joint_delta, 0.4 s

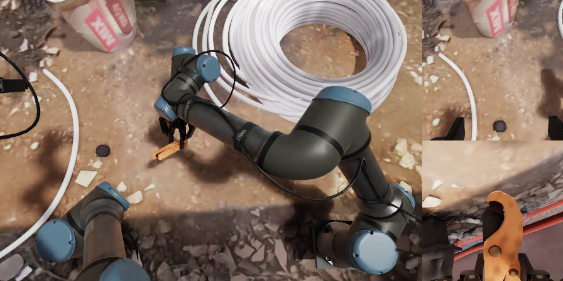R joints -35 -139 -62 -109 140 60, 317 136 267, -85 8 -52, -24 -93 26, 37. L joints -45 -54 -109 -85 72 41, 374 507 582, 49 2 -87, 1 -100 -1, 87. Camera 83 -1 1155, 27 2 -96, 3 -100 -1

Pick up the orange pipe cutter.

R506482527491511504463
